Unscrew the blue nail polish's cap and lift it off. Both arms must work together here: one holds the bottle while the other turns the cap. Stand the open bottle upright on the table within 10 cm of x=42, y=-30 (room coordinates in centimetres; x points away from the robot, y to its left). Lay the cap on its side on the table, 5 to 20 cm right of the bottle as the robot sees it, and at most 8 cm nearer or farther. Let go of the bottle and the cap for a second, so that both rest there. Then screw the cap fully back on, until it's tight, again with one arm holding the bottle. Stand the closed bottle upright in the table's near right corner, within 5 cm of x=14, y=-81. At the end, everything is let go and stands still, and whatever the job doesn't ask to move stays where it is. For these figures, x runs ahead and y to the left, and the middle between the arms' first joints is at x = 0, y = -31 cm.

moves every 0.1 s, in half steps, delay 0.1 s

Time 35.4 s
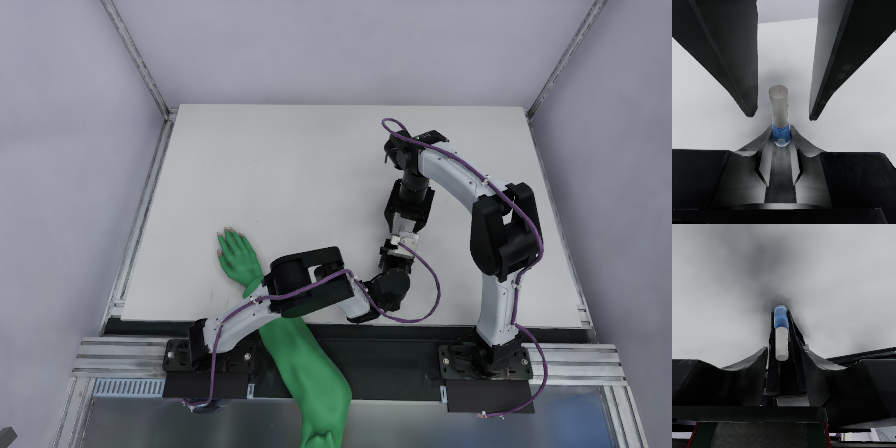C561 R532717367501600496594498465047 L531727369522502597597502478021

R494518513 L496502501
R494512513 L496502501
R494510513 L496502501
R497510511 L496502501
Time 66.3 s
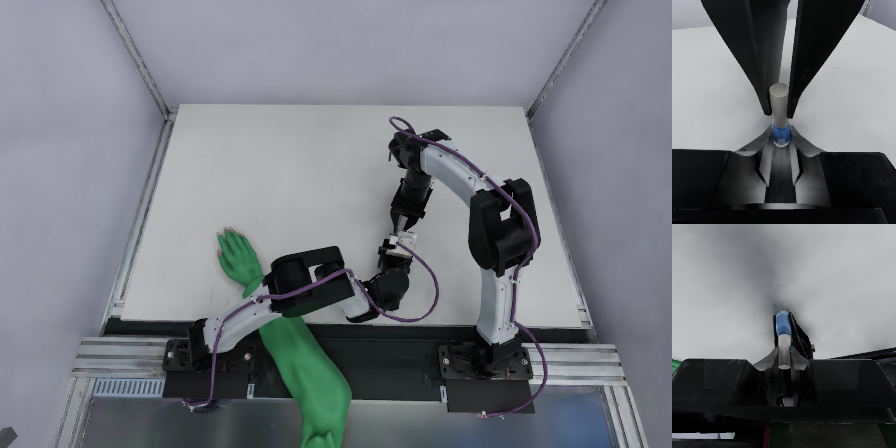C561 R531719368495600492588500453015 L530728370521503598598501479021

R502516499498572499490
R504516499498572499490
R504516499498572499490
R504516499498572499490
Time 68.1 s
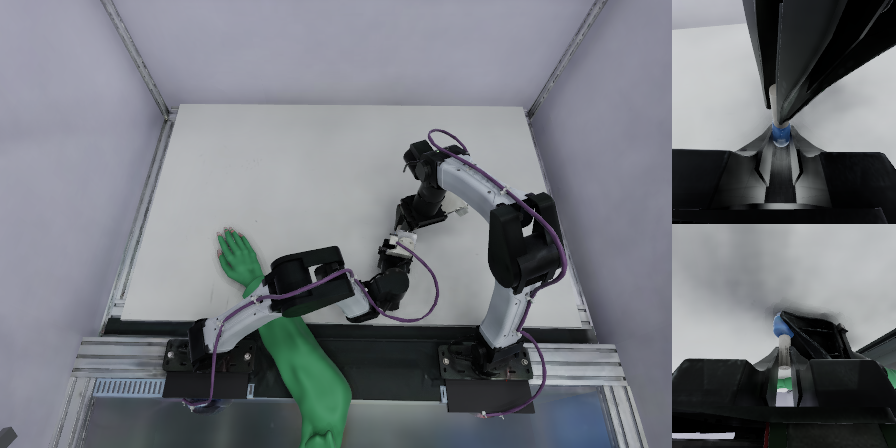C561 R531719367492600497529499404015 L530728370521503598598501479021

R504514499498510499490
R504514501498508499490
R504514501498508499490
R504508501498508499490 L500500500500500500530
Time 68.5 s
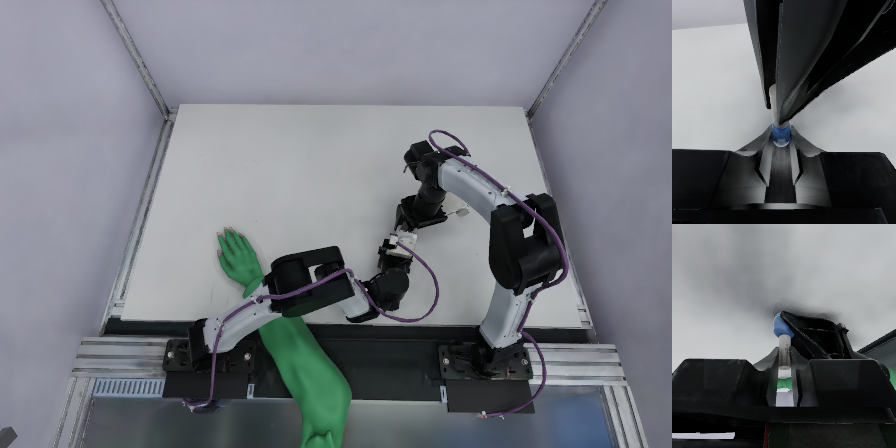C561 R531719367491600497528500404015 L530728370521503598598501479021

R504502501498508499490 L500500500500500500530
R504502499498506499490 L500500500500500500527
R505502497
R505490497 L500492494499500498500
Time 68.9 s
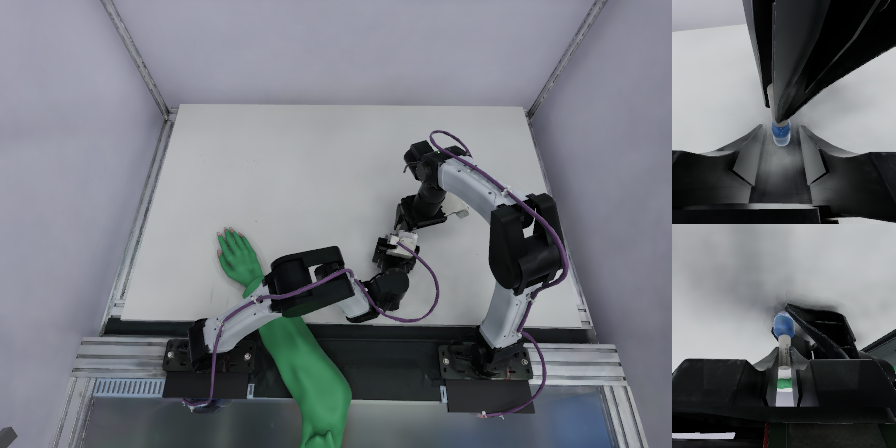C561 R531719367491600498524500403015 L530728370521503598598503479050

R505478497 L498486487494500498500
R511454497 L488468469487500500500
R519428499500494500490 L480448454483500501500
R538420499502486501490 L464432447477498501500
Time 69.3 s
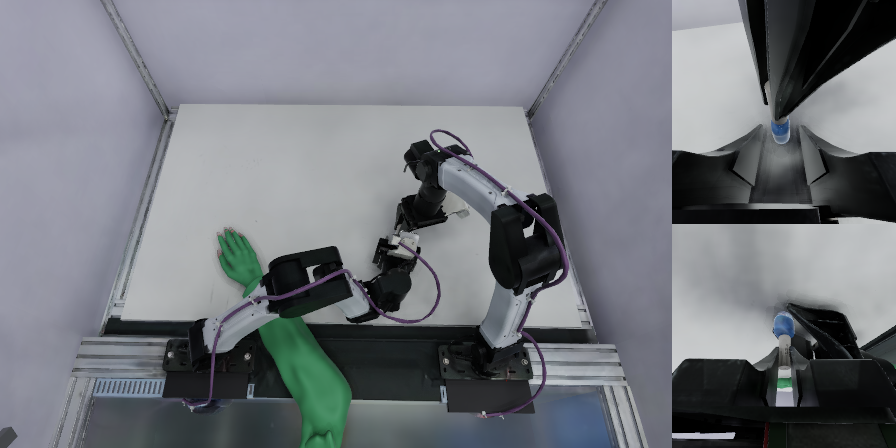C561 R531718367492600496524499403015 L530727368522505597597504478050

R559426493502476499490 L449434447475498501500
R563440485501474498490 L444464458475496507500
R575452481502464499490 L436490464478494512500
R583460481504458499490 L436508468479494515500
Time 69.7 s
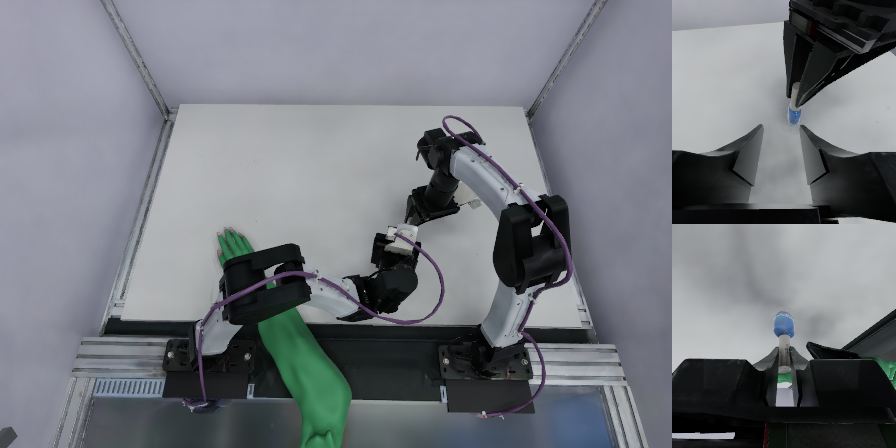C561 R539711367492600494529496404015 L527710360524513596597497476050

R587466482506454500490 L434514470478496516500
R596470481506452500490 L443508475484496512500
R599476477507448498490 L456504480487496509500
R593480474505448497490 L463510485489498507500
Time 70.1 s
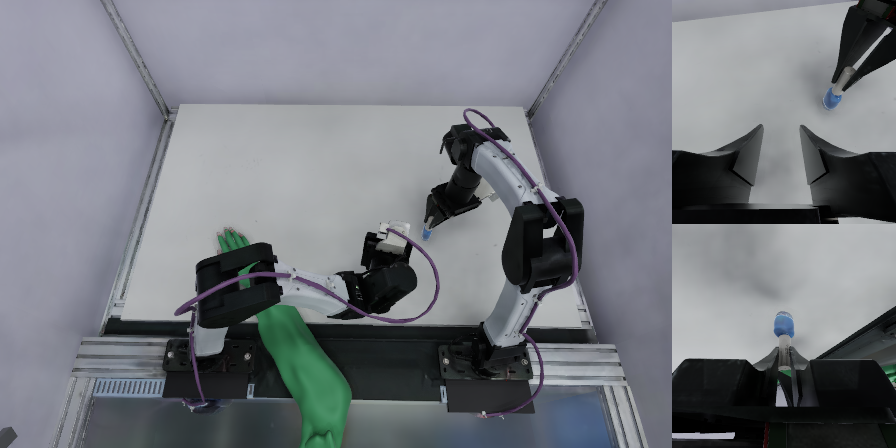C561 R552710367492599494543498410015 L521707357522521595597500478050

R596482466505446497490 L471518487489498507500
R596484460502446499490 L476518489492498506500
R590484458502446499490 L481516492495498503500
R591484454502446499490 L485512493
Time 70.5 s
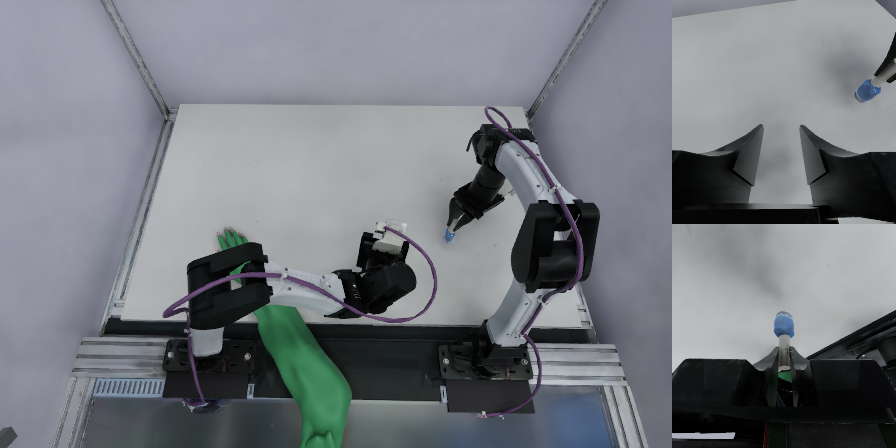C561 R564710365493600493557498418015 L519708356521524595598502478050

R590486452502446499490 L487508494
R588486449502448499490 L487508494
R591484448502446501490 L487508494
R591484448502446501490 L487508496
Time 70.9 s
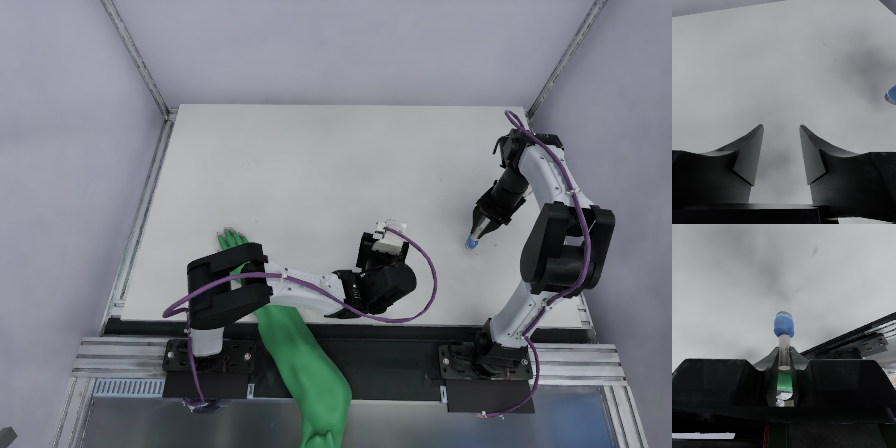C561 R578710360494599492572499431015 L519709356521524595597502478050

R586486449502446501490 L487508496
R586486444500446500490 L487508496
R585486440500444500490 L489506497
R580486443500446500490 L489506497
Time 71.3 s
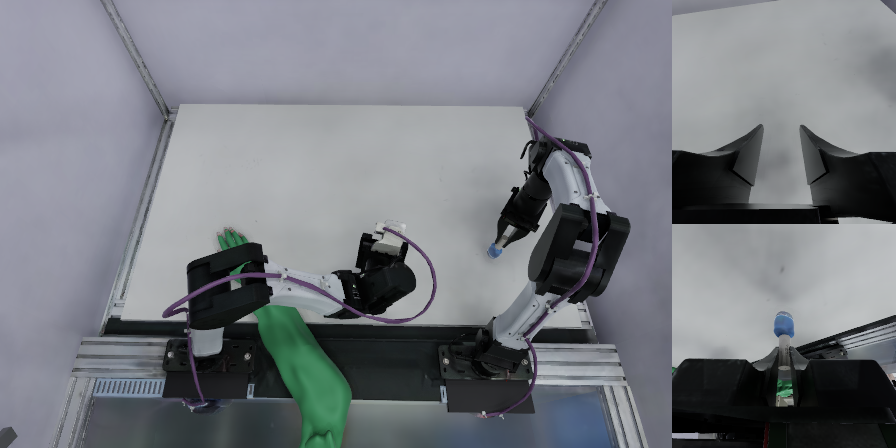C561 R590711355494599490582500443015 L518709356521525595598502478050

R578486436502446501490 L489504497
R576486433502444501490 L489504497
R570486435502448501490 L489504497
R573486436502446501490 L489504497
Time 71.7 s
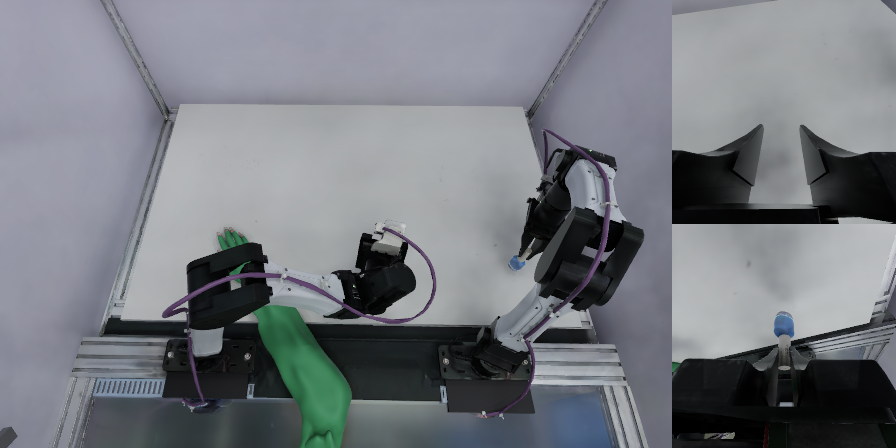C561 R601711347494599488591501459015 L518709356521525595598502478050

R575488437502446501490 L489506497
R568490441499448502490 L490504497
R565500444500450500490 L496504499
R554506452502454501490 L498502499
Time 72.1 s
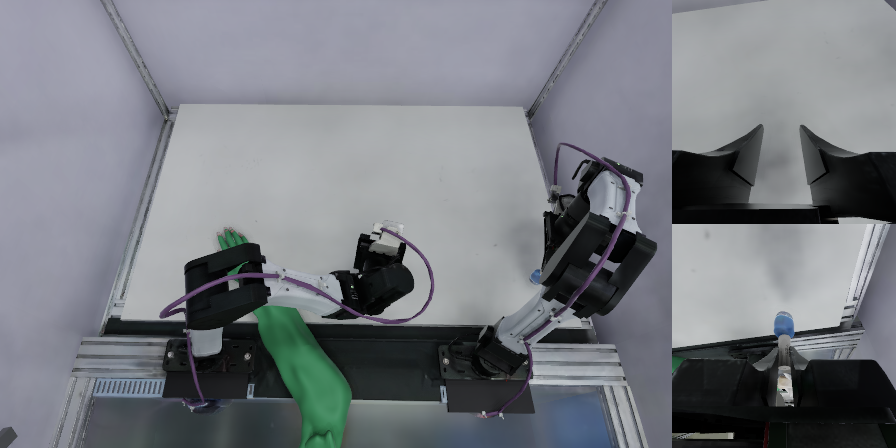C561 R613711337494599486597503477015 L517709355520525595598502478050

R546510457502458501490
R537502475504468499490
R529506486506474495490
R521510492506478495490
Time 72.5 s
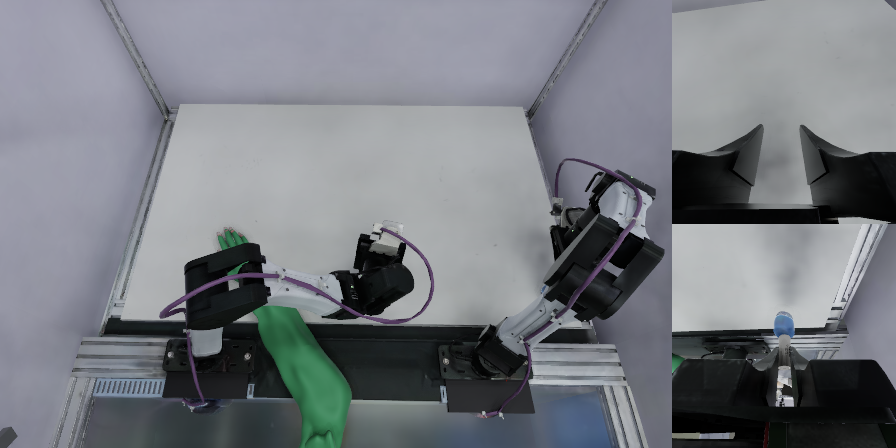C561 R617714332494599484599505489015 L517709355520525595598502478050

R517516493505482497490
R517512493505486497490
R518510495506488495490
R516506496505490497490
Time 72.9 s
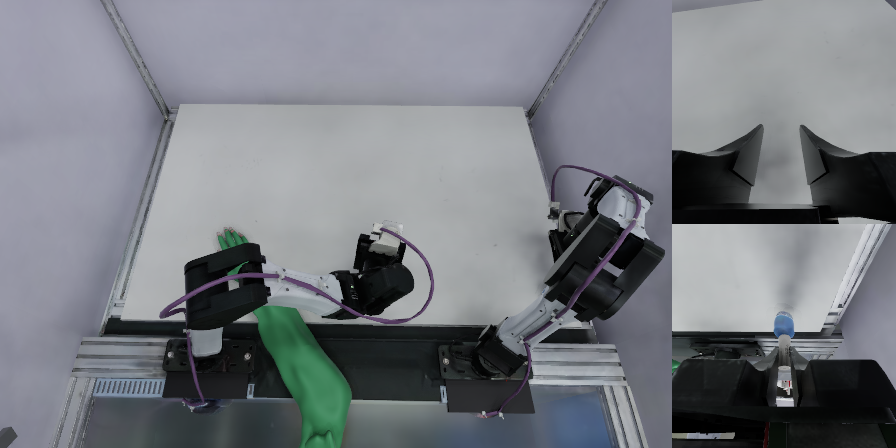C561 R618717332494599484600505494015 L517709355520525595598502479050

R512508495505490497490
R511508497505490497490
R507512496502492499490
R507506496502492499490
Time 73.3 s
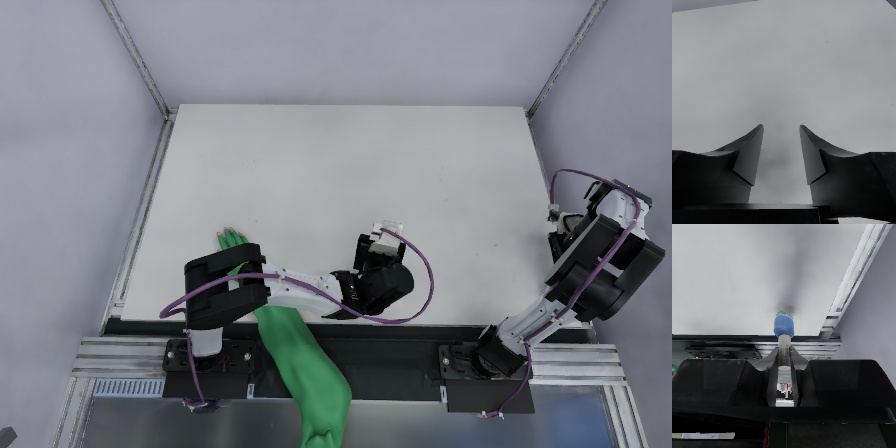C561 R618719331495599485600504495015 L517710355520526595598502479050

R509502498502492499490
R507500496502492499490
R507500496502492499490
R509500497502492499490
R509500497502492499490
R509500497502492499490
R507500496502492499490
R507500496502492499490
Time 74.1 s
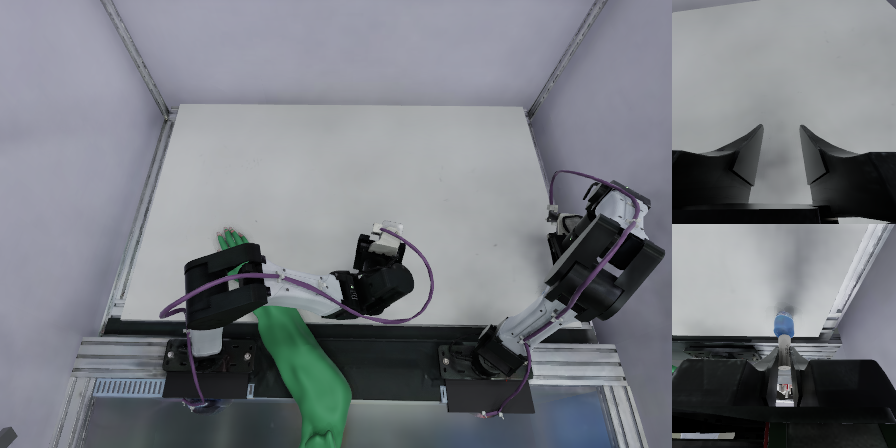C561 R618720331495599485600504495015 L517710355520526595598502479050

R507500498502494499490
R507500498502494499490
R507500498
R507500498
R507500498502496499535
R507500498502496499535
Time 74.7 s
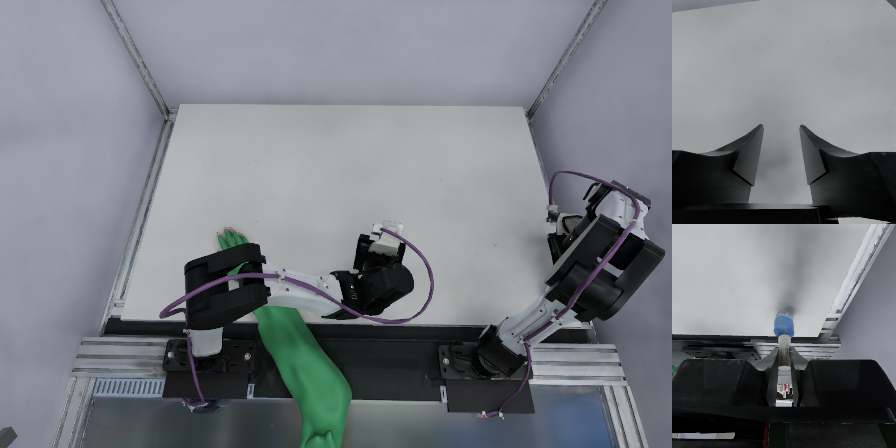C561 R619720331495599485600505497016 L517710355520526595598502479050

R507500498502496499531
R502498499
hold
R501496498
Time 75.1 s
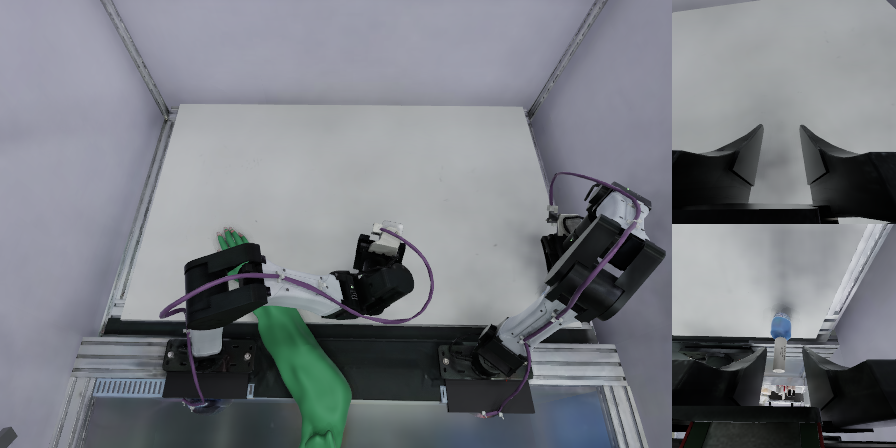C561 R619720331495599486600504497050 L517710355520526595598502479050

R501496498
R501484498
R501474498
R501448498502498499500
R502422501505498497500
R503398503516498496500
R502388501522498496500
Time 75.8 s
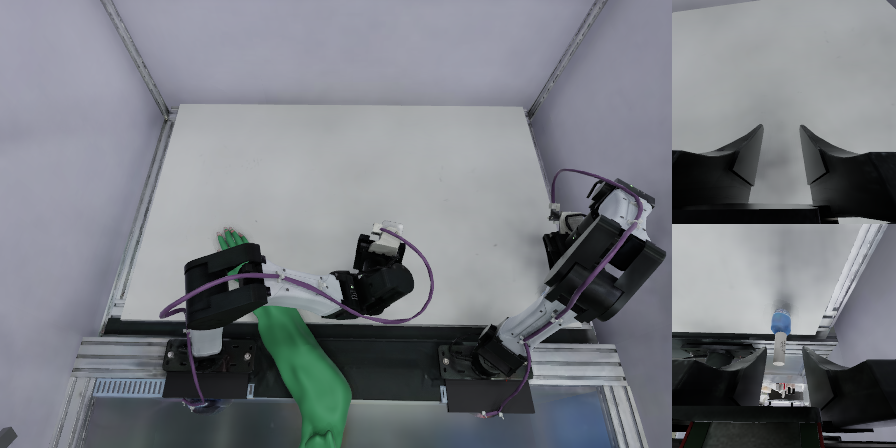C561 R620716332496599487600504497050 L517710355520526595598502479050

R495400494528498498500
R489416497531496501500
R485440500526494504500
R486454504524494505500
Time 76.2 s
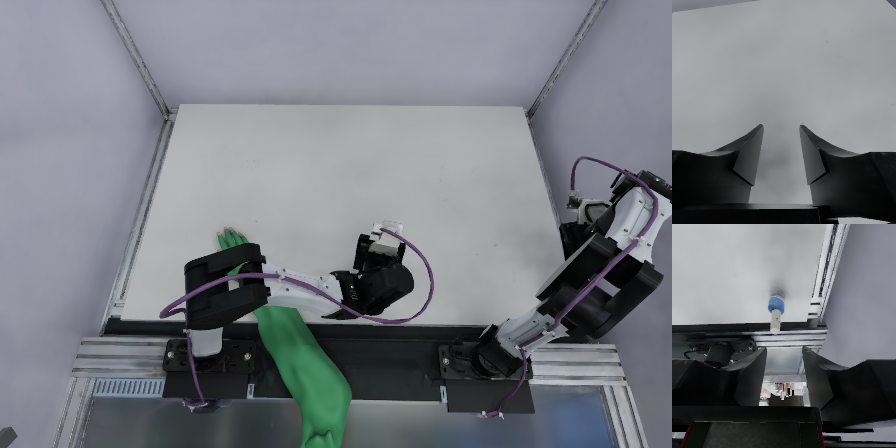C561 R621704331500600498600500496050 L517710355520526595598502479050

R491466508518494503500
R491474508513496504500
R493476508510496501500
R493478508508496500500
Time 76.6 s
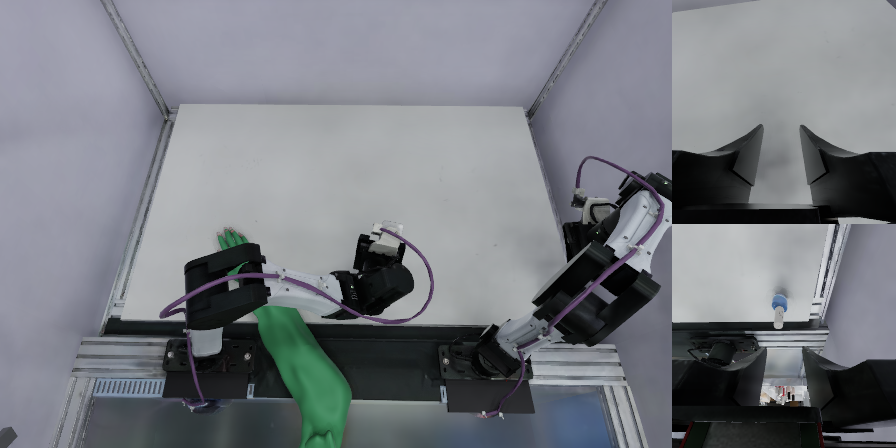C561 R620701331498600503600502497050 L517710355520526595598502479050

R495478509508496500500
R496478507508498500500
R498478508508498500500
R496478507508498500500
R495478509508496500500
R495478509508496500500
R497478510508498500500
R498478508508498500500
R498478508508498500500
R496478507508498500500
R495480509508498500500
R495480509508498500500
R495480509508498500500
R496480507508498500500
R496478507508498500500
R498480508508498500500
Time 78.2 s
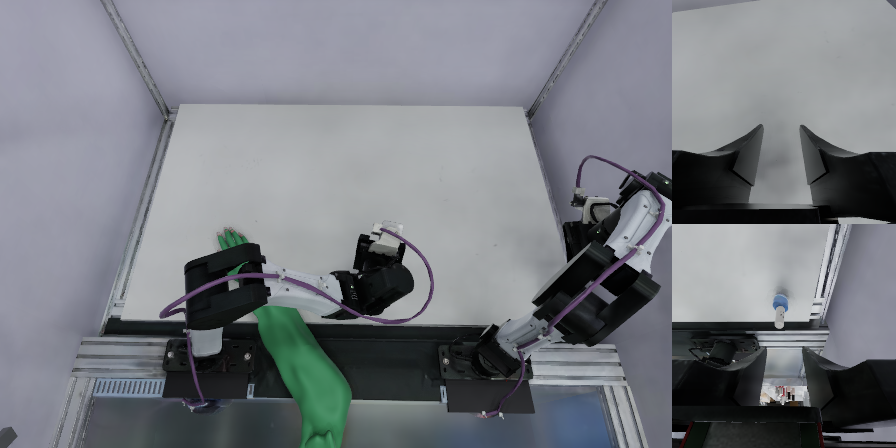C561 R620701331498600503600502497050 L517710355520526595598502479050

R496482505506498500500
R496484505506498500500
R496484505506498500500
R497484503506498500500
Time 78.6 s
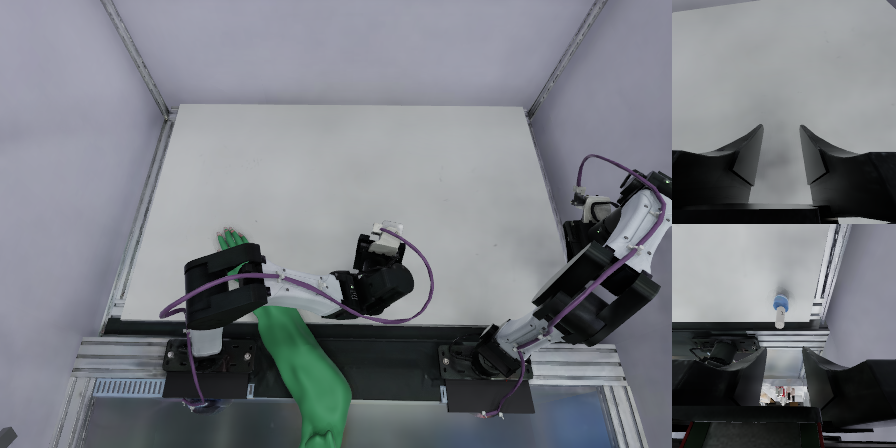C561 R620701331498600504600502498050 L517710355520526595598502479050

R497484503506498500500
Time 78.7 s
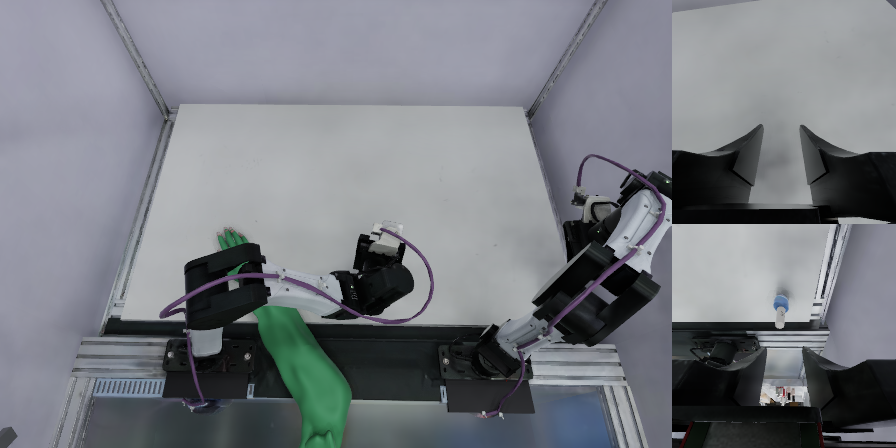C561 R620701331498600504600502498050 L517710355520526595598502479050

done
